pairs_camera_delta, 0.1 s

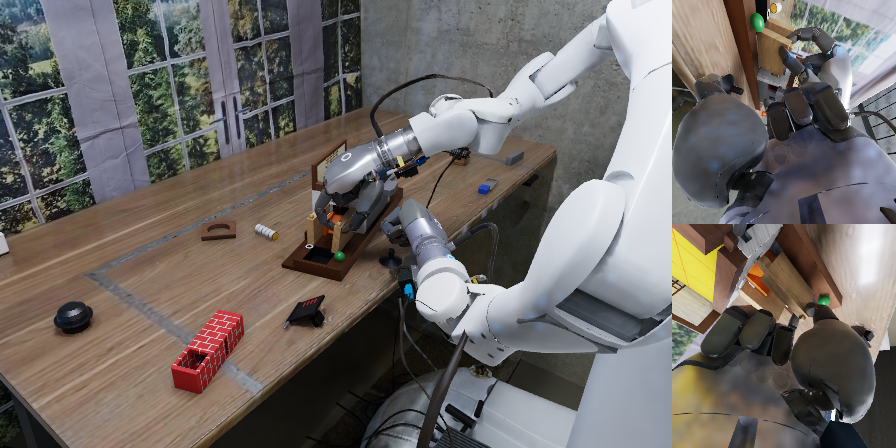R 5 9 974, -12 85 52, 91 30 -28, 12, tips -64 -149 226, -63 -170 226, -38 -144 129, -10 -143 128, 2 -156 117. L 99 44 958, -62 23 75, 4 -94 33, 71, tips -75 123 224, -74 208 224, -30 148 125, -9 148 127, 6 160 114. Camera 550, 0 -88 -48

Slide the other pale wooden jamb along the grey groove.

R: position x=+1 y=+4 z=+2 rotation rx=-0.5 ry=+0.5 rz=-0.8 grip=-12 thumb thumb_x=+0 thumb_y=+0 thumb_z=+0 middle middle_x=+0 middle_y=+0 middle_z=+0 | L: position x=+0 y=+0 z=+0 grip=+3 thumb thumb_x=+0 thumb_y=+1 thumb_z=+0 index index_x=+0 index_y=-1 index_z=+0
